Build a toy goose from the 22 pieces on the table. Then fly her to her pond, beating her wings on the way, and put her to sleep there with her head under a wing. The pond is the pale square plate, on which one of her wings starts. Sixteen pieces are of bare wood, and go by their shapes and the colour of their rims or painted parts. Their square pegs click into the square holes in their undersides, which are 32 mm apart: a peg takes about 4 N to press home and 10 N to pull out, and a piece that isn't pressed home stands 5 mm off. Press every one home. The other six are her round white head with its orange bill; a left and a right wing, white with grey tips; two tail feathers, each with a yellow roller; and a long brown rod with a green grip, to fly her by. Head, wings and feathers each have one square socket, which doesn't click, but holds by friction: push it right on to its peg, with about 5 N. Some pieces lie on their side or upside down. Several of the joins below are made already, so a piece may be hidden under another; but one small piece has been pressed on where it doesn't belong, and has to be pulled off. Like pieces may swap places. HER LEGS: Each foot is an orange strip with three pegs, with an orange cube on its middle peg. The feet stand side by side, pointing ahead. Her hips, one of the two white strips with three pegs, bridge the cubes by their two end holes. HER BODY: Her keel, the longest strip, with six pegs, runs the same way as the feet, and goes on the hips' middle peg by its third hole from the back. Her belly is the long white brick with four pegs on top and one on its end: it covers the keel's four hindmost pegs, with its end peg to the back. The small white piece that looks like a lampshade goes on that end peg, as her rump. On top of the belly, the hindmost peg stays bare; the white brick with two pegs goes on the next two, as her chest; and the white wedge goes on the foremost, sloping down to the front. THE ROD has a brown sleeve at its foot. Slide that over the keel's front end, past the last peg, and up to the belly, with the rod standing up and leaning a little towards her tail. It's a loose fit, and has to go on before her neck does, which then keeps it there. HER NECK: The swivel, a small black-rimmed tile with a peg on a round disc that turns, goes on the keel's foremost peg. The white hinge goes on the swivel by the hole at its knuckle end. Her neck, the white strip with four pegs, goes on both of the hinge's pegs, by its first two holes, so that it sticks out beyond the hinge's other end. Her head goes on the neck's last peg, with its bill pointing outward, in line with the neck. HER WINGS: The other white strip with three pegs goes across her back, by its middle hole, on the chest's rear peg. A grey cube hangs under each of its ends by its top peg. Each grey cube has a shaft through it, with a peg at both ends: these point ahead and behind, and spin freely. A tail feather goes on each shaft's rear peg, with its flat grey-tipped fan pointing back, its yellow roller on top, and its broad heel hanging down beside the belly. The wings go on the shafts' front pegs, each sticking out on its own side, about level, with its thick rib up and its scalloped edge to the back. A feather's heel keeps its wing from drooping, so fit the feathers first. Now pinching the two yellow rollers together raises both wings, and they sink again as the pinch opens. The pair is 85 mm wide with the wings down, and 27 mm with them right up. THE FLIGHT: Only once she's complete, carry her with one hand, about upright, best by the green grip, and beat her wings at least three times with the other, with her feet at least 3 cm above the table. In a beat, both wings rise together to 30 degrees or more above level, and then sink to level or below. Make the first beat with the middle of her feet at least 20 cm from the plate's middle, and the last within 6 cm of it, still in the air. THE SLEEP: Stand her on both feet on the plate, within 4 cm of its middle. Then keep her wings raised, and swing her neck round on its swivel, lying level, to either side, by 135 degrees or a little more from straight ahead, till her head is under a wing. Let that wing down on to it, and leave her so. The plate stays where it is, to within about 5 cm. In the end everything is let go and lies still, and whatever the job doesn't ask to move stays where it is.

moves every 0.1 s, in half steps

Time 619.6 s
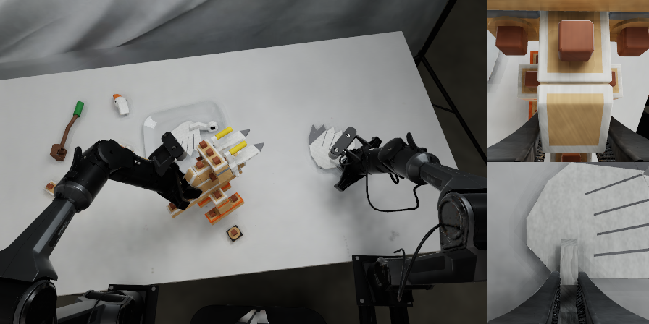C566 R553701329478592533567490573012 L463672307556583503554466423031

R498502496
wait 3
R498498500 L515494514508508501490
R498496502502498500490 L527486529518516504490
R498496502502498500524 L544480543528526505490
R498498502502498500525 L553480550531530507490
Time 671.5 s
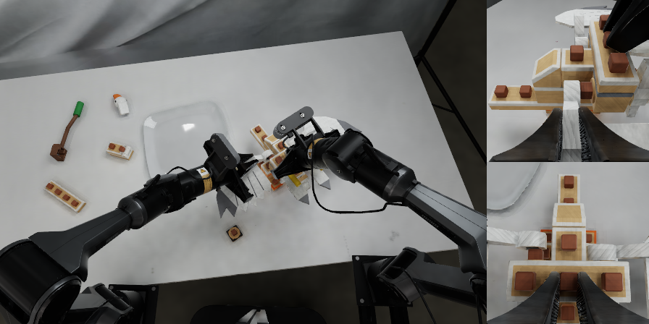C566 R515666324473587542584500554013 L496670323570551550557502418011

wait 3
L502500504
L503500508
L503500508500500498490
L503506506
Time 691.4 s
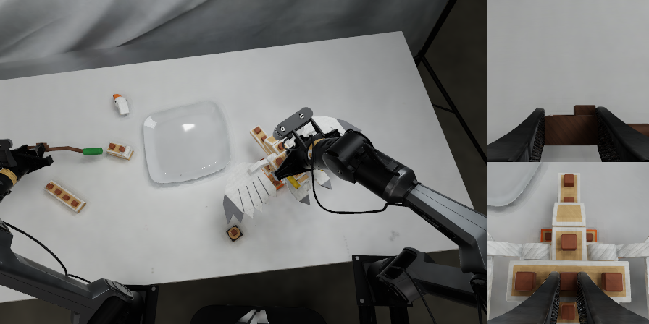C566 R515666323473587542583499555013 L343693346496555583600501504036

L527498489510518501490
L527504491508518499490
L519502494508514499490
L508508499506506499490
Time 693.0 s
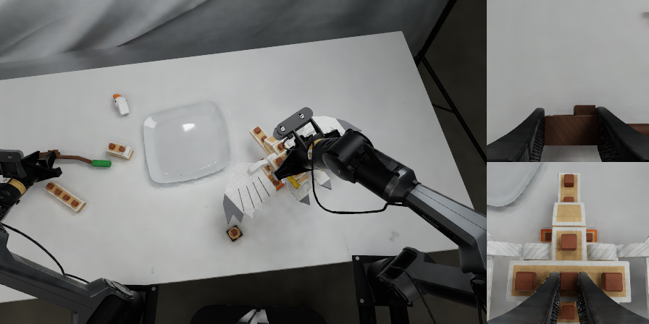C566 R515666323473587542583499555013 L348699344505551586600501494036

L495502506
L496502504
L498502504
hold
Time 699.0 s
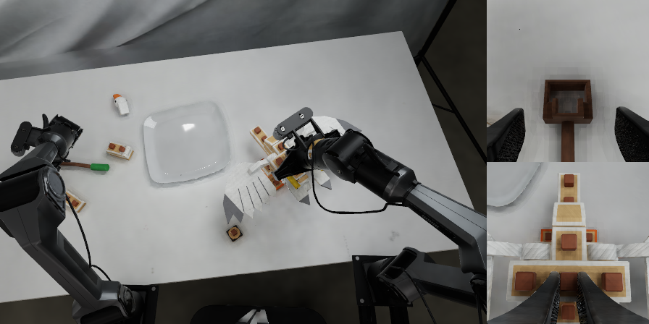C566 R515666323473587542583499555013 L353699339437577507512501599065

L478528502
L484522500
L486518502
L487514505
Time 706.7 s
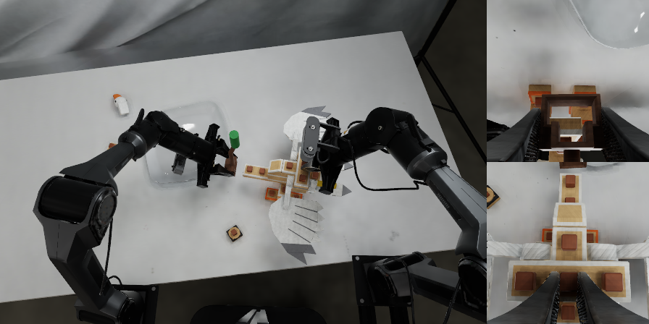C566 R524666315453587511522500598013 L482690325568572490515499599041

R495500508 L511498489
R495500508 L509498491
R495500508 L504496496
R495500508
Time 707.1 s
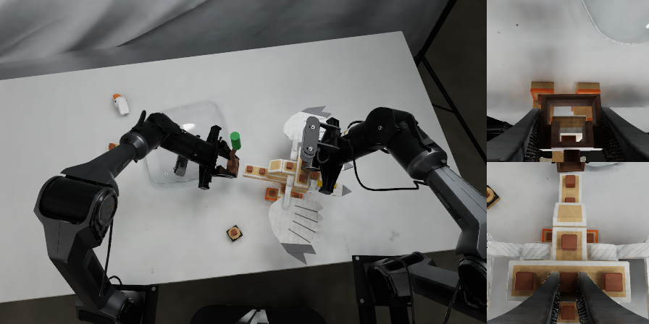C566 R524666315453587511522500598013 L483690324569571489516500599041

R495500508
R495500508
R495500508 L502498498
R495500508 L506498499502500502490
R495500508 L510496499
R495500508 L514494500504502502490
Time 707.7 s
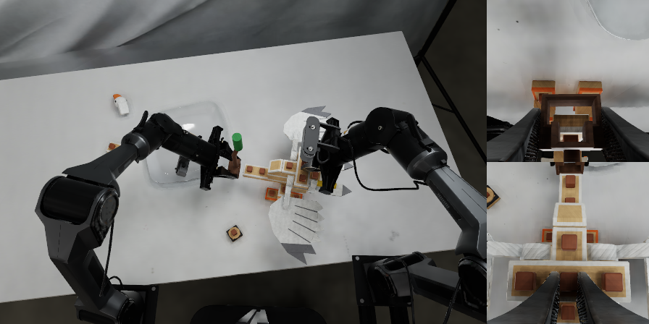C566 R524666315453587511522500598013 L485690324569571488517500599041

R495500508 L512494501
R495500508 L510492503
R495500508 L510492505506498503490
R495500508 L509492507506498503490
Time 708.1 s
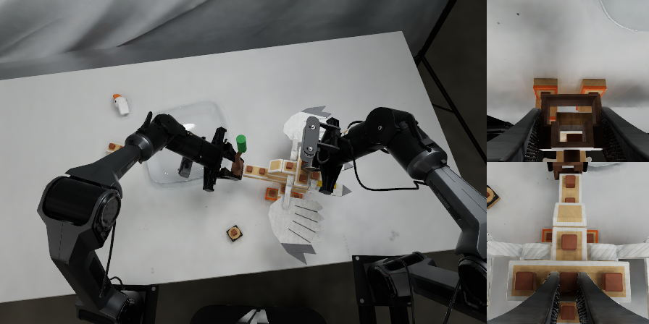C566 R524666315453587511522500598013 L487690323568572488518499598041

R495500508 L507490509
R495500508 L505492507
R495500508 L503492508
R495500508 L501492508
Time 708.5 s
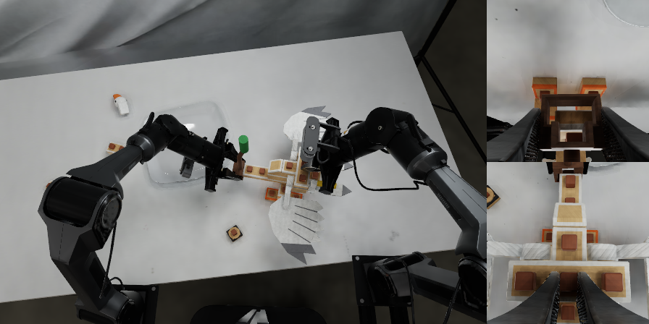C566 R524666315453587511522500598013 L487690323568572488517499598041

R495500508 L501492508
R495500508 L501492508
R495500508 L501492508
R495500508 L501492508
R495500508 L499494506
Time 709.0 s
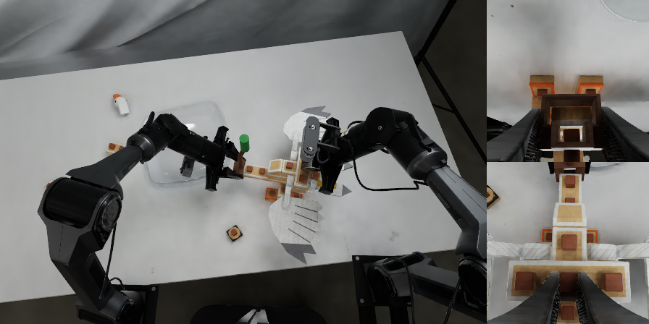C566 R524666315453587511522500598013 L488689323568572490517498599041

R495500508 L500496504
R495500508
R495500506
R495500506
R495500508
R495500508 L498504500498500496490
R495500506 L496508500
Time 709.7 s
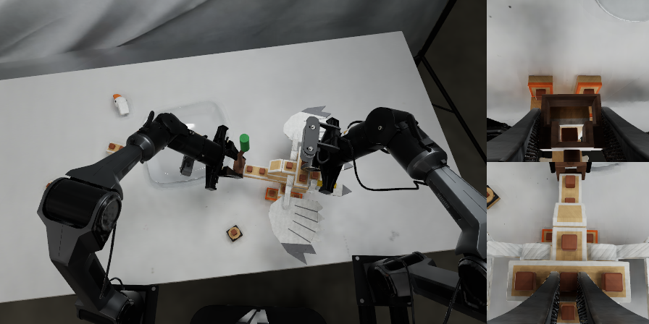C566 R524666315453587511522500598013 L488689324568573490517497598041

R495500506 L498506498
R495500506 L504504496
R495500506 L507506495496498496490
R495500508 L507506495496498496490
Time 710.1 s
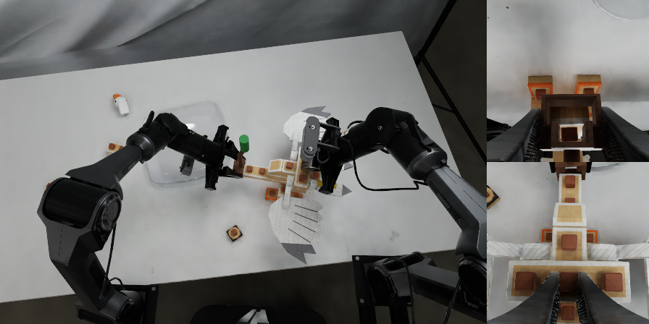C566 R524666315453587511522500598013 L488689324568573490518496598041

R495500506 L511506495496498498490
R495500506 L515506496494498497490
R495500506 L515506496494498497490
R495500506 L515506496
R495500506 L515506496
R495500506 L515506496
R495500506 L515506496
R495500506 L513504495
R495500506 L513504495
R495500506 L513504495
R495500506 L502506498
R495500506 L494506499
R495500506 L490506501
R495500506 L488506501
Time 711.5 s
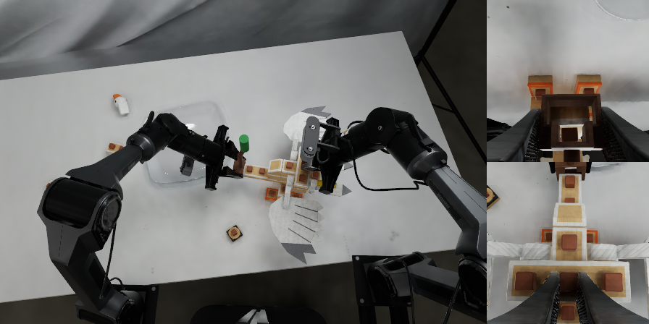C566 R524666315453587511522500598013 L488689324568572490518497598041

R495500506 L486506499
R495500506 L484504498
R495500506 L490506497
R495500506 L497506494
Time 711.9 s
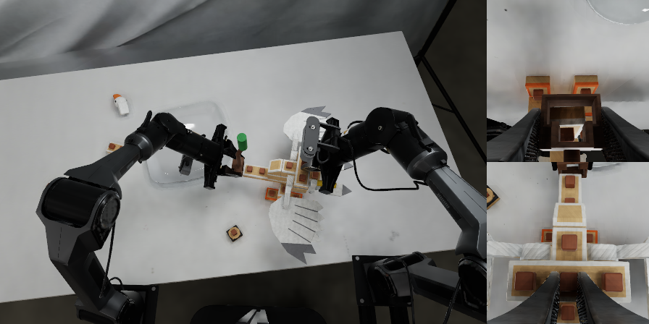C566 R524666315453587511522500598013 L487689324569572491517496599041

R495500506 L501506492
R495500506 L501504492
R495500506 L501504494
R495500506 L501506494
R495500506 L501506494
R495500506 L499506494
R495500506 L499506494
R495500506 L499506494
R495500506 L499506494
R495500506 L498504496
R495500506 L498504496
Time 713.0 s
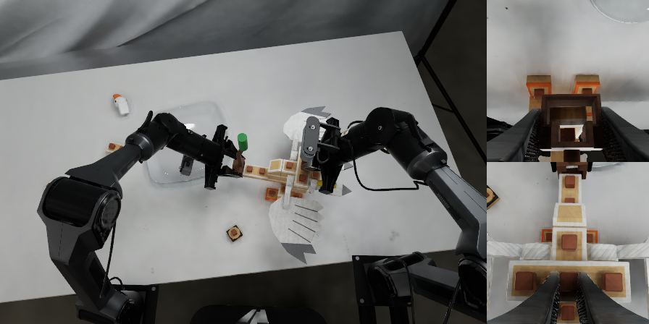C566 R524666315452587511522500598013 L487689324569572490517497599041

R495500506 L498502496
R495500506
R495500506
R495500506
R495500506 L500502498
R495500506 L500502496
R495500506 L500504496
R495500506 L500504498
R495500506 L502504498
R495500506 L506504499
R495500506 L510504497
R495500506 L515504496
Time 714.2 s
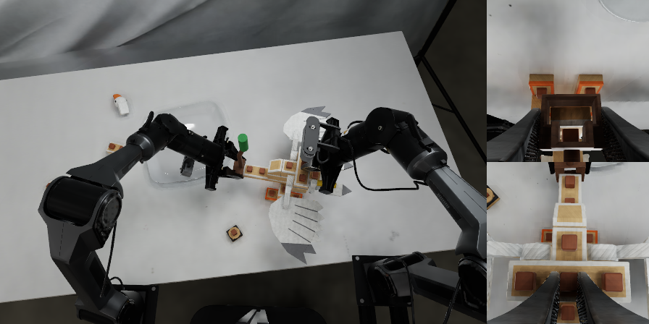C566 R524666315452587511522500598013 L488689323569571489517498598041

R495500506 L512504497
R495500506 L510502499
R495500506 L508502499
R495500506 L506502499
R495500506 L506502501
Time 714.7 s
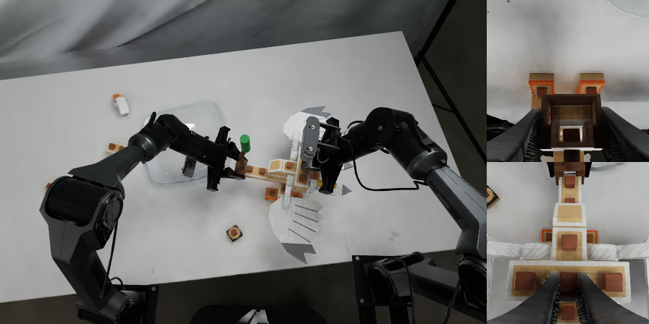C566 R524666315452587511521499598013 L489690323569571489517498598041

R495500506 L504502500
R495500506
R495500506
R495500506
R495500506
R495500506
R495500506 L498500500
R495500506 L496498500498504500490
R495500506 L500498498
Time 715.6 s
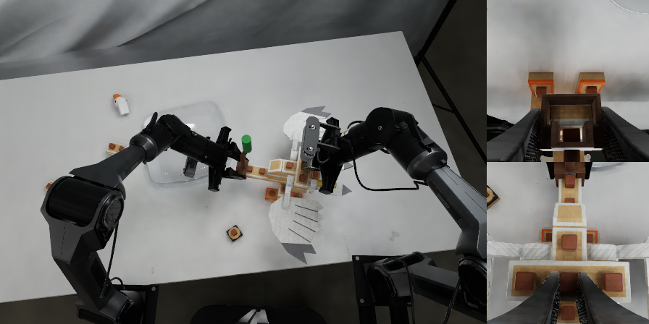C566 R524666315452587511521499598013 L490690323569571489517498598041

R495500506 L506496497
R495500506 L506498497
R495500506 L508498499
R497500506 L517498496
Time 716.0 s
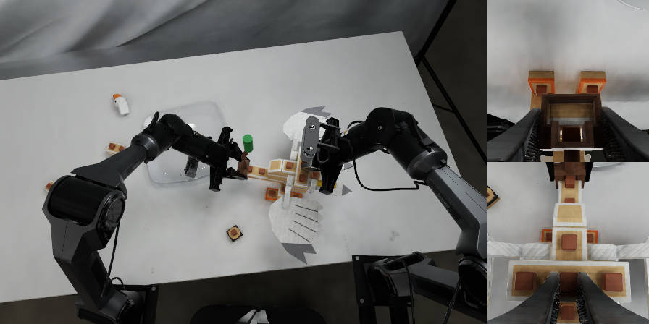C566 R524666315452587511521499598013 L491690323569571488518499598041

R495500506 L525496493
R495500506 L529498493
R495500506 L531498493
R495500506 L533498493
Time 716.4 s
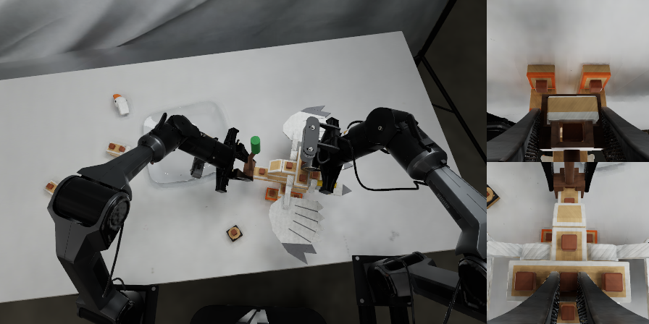C566 R524666315452587511521499598013 L495690322569571488518499598041

R495500506 L533498493
R497500506 L525498497
R497500506 L523498496
R497500506 L521498496
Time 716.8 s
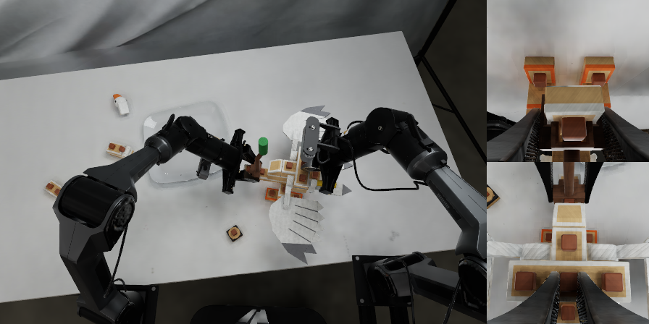C566 R524666315452587511521499598013 L498690321569571488518499598041

R495500506 L521498496
R495500506 L516498498
R497500506 L516496498
R497500506 L519496496
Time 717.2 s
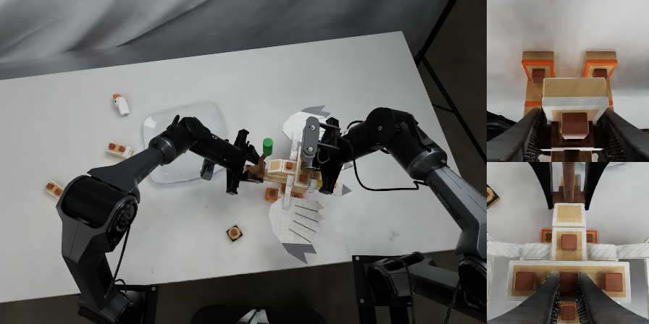C566 R524666315452587511521499598013 L501690320569571488518499598041

R495500506 L521496496
R497500506 L517496496
R497500506 L512496497
R497500506 L508496499
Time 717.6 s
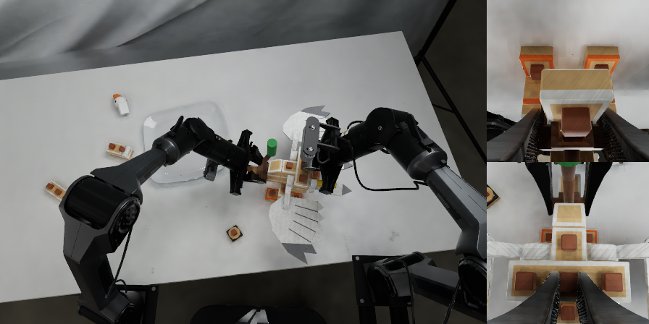C566 R524666315452587511521499598013 L502690320569571488518499598041

R497500506 L506496499
R495500506 L504496498
R495500506 L504496498
R497500506 L504496500
R497500506 L502496500
R495500506 L502496500
R495500506 L502496500
R497500506
R497500506
R495500506
R495500506
R497500506
R497500506
R495500506 L502498500500500500521
R495500506 L502498500500500500521
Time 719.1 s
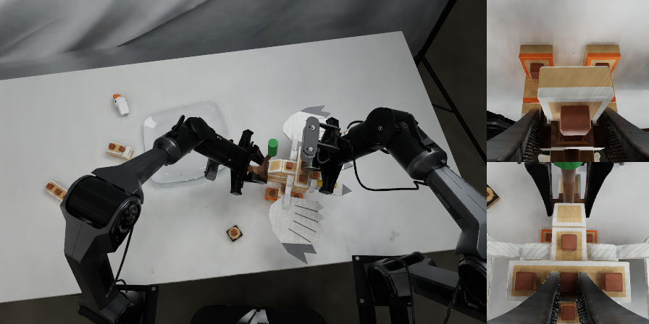C566 R524666315452587511521499598013 L503689320569571487519499598050

R497500506 L502498500500498500519
R497500506 L494504499
R495500506 L492504501
R495500506 L492504501
R497500506 L492504501
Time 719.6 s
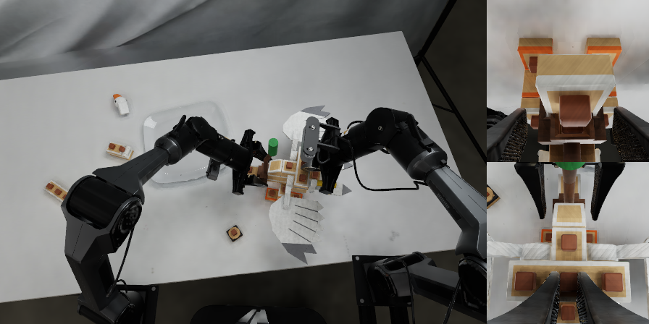C566 R524666315452587511521499598013 L504689320569571487519499598061

R497500506 L469482505
R495500506 L447458510502500502500
R495500506 L435440489508512503495
R495500506 L432434463515522508495
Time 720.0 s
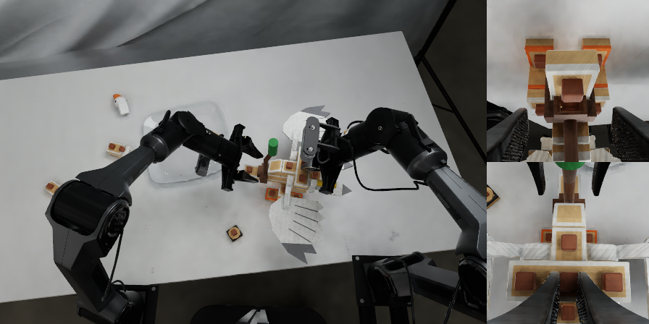C566 R524666315452587511521499598013 L497682320569571488520497598058

R497500506 L445444434519532508500
R497500506 L458458419523538511500
R495500506 L471476435517530508500
R495500506 L471488435517534510500
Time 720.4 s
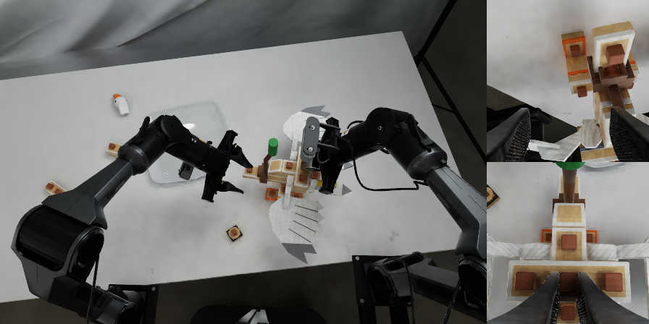C566 R524666315452587511521499598013 L490675310564575486535488593057

R497500506 L467494430519538512500
R497500506 L462510427518544516500
R495500506 L461524431514546518500
R495500506 L464548444506548521500
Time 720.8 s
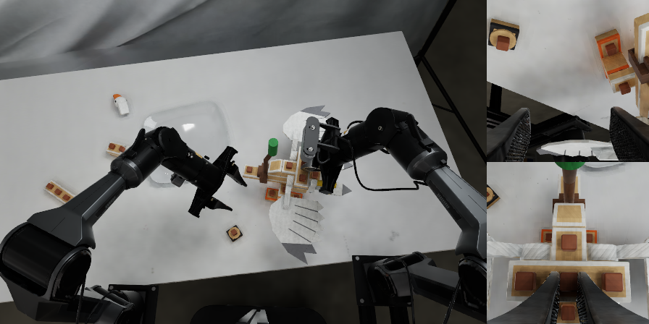C566 R524666315452587511521499598013 L485676300555581480554484582057

R497500506 L467564454502548522500
R497500506 L477550471498534516500
R495500506 L478554478494530515500
R495500506 L480552482493528513500
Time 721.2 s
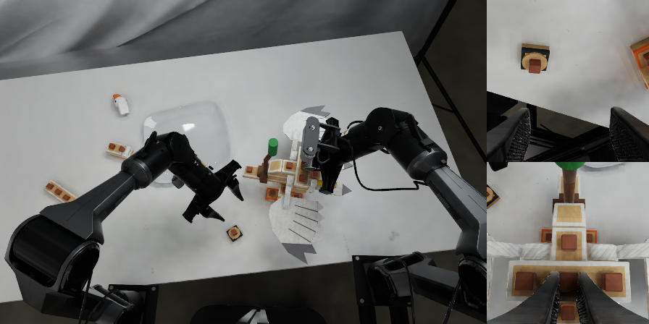C566 R524666315452587511521499598013 L482683296544585471569489571057

R497500506 L482554482493528513500
R497500506 L485542486495524512500
R495500506 L489534489497520510500
R495500506 L491528491497518508500
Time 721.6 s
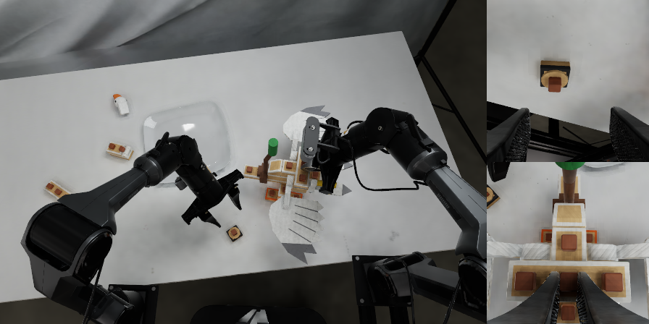C566 R524666315452587511521499598013 L480690294536586464577495564057

R497500506 L491524493497516506500
R497500506 L490522495497516506500
R495500506 L492522495497514506500
R497500506 L492522495497514506500
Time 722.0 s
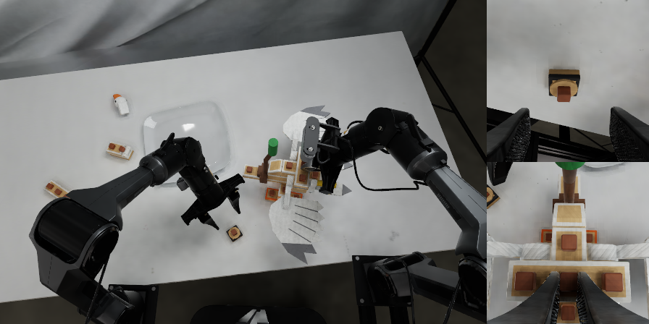C566 R524666315452587511521499598013 L478693293531586461580498560057

R497500506 L492520495497514506500
R495500506 L494514497498512504500
R495500506 L496508500498510502500
R497500506 L498504500500506502500
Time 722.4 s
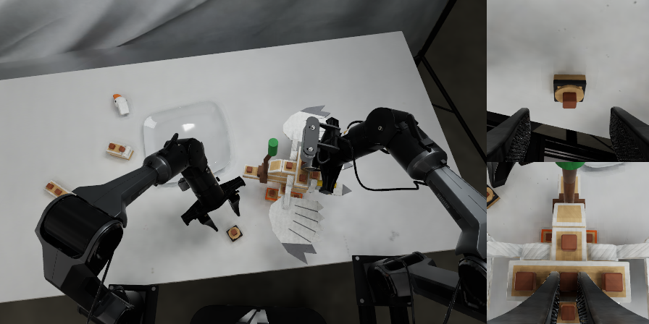C566 R524666315452587511521499598013 L478694292529586459582500557057

R497500506 L498504500
R495500506 L498504502
R495500506 L498504502
R497500506
R497500506
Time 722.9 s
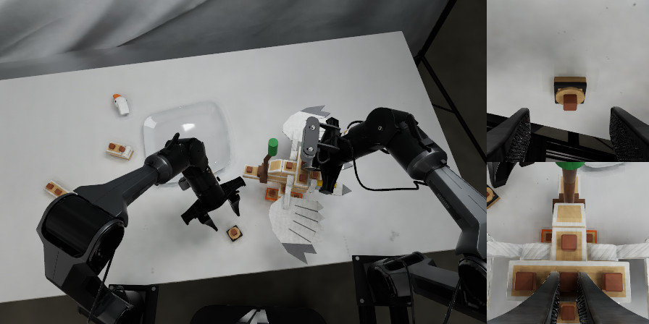C566 R524666315452587511521499598013 L478695292528587459583500556057

R495500506
R497500506
R497500506
R497500506 L509516491500502500500
R497500506 L516530484
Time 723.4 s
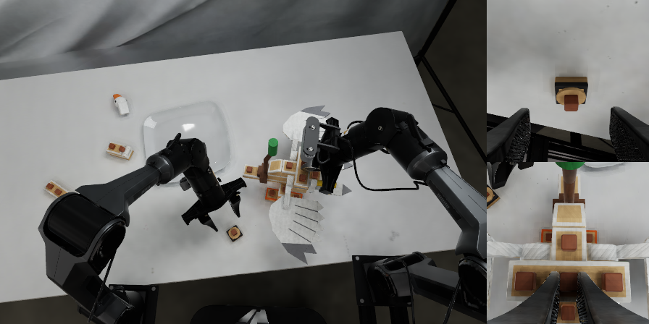C566 R524666315452587511521499598013 L478696292527587458584501555057

R495500506 L513528487
R495500506 L514532485500500498500
R497500506 L514532485
R497500506 L514534485
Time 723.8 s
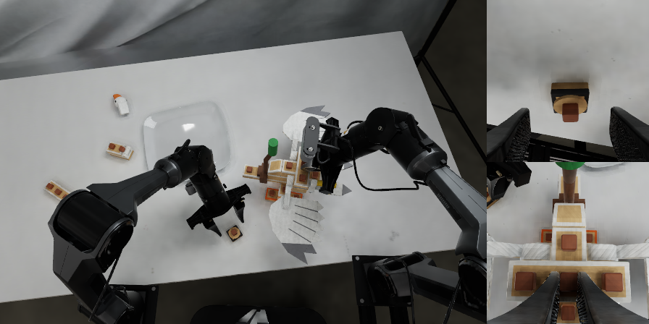C566 R524666315452587511521499598013 L480700289526587457585501552057

R495500506 L511526489
R495500506 L507522491
R497500506 L507520491
R497500506 L507522491
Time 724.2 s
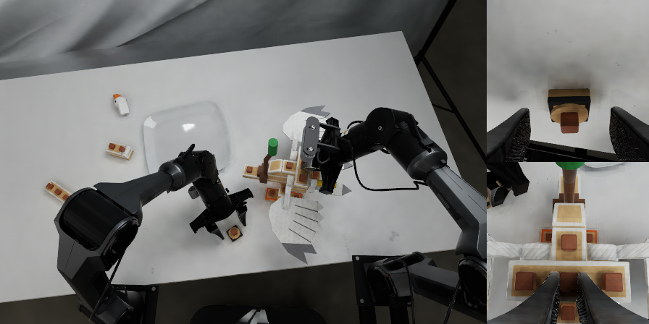C566 R524666315452587511521499598013 L481703288526587457585500552057

R497500506 L507522491
R497500506 L505522490
R495500506 L505520490
R495500506 L503514492
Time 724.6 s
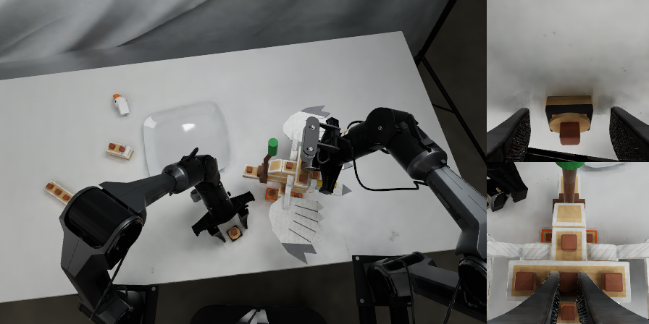C566 R524666315452587511521499598013 L482706287526586457585500552057

R497500506 L503510494
R497500506 L502506496
R495500506 L500506498
R495500506 L500506498498496500460
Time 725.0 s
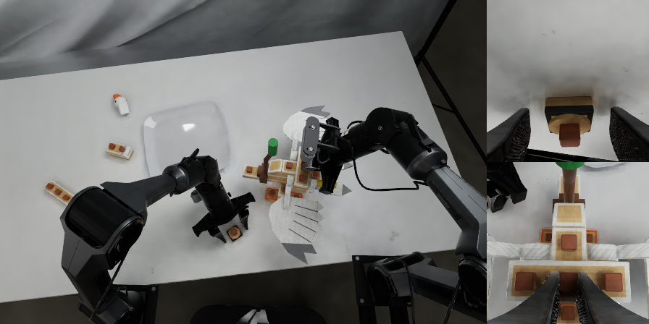C566 R524666315452587511521499598013 L482706287526586457585500552050

R497500506 L500506498498496500460
R497500506 L500504498500496500460
R495500506 L500504500500496500471
R495500506 L500504500500498500471
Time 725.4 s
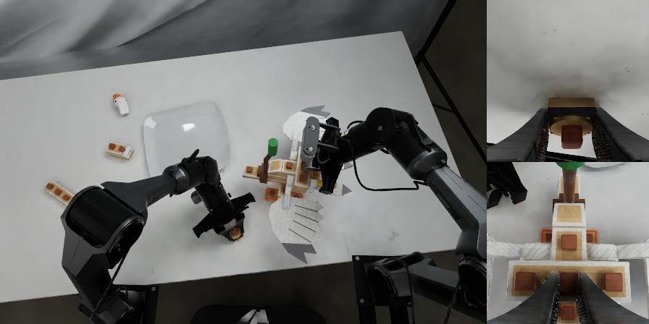C566 R524666315452587511521499598013 L482706286527586457585500553031

R497500506 L498502500500498500471
R497500506
R497500506
R495500506
